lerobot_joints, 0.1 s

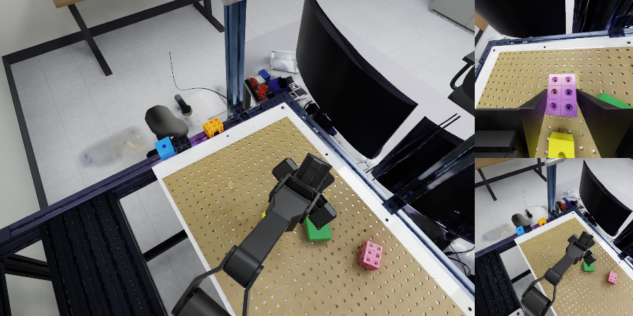R joints 21 114 81 -18 1 19, 485 180 92, 60 21 -77, 9 -98 -19, 40. Camera 163 33 754, 27 43 -86, 84 -54 0
{"j1.pos": 20.6, "j2.pos": 113.8, "j3.pos": 80.9, "j4.pos": -17.7, "j5.pos": 0.9, "j6.pos": 19.0, "grip.pos": 47}

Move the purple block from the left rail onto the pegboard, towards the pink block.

{"j1.pos": 7.2, "j2.pos": 105.3, "j3.pos": 68.3, "j4.pos": -13.9, "j5.pos": -5.7, "j6.pos": 9.9, "grip.pos": 0}
